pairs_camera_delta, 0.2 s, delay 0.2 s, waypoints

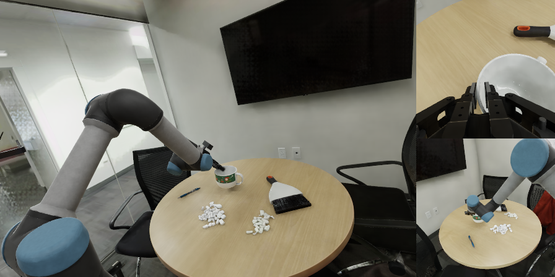R 72 163 1109, 77 52 37, 30 20 -93, 12. Camera 559, -23 -94 -25

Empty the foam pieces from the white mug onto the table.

position x=+5 y=+18 z=+8 rotation rx=+0.6 ry=+0.8 rz=-3.7 grip=-12
